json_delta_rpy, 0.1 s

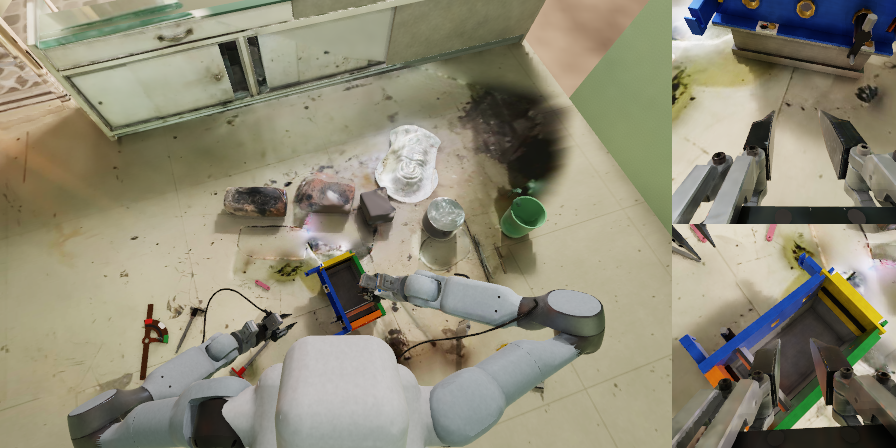R 356 -82 277, 22 52 -82, 97 -24 11, 25. L 274 150 142, 42 -64 -64, -81 -59 6, 34. Camera 46 15 1509, 41 -2 -91, 0 -100 2

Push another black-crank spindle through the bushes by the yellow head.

{"right": {"position": {"x": 3.6, "y": 2.6, "z": 8.9}, "rotation": {"roll": 2.0, "pitch": -0.7, "yaw": -3.7}, "grip": 0.26}, "left": {"position": {"x": 1.3, "y": 12.8, "z": -2.3}, "rotation": {"roll": 0.8, "pitch": 0.7, "yaw": 1.0}, "grip": 0.35}}
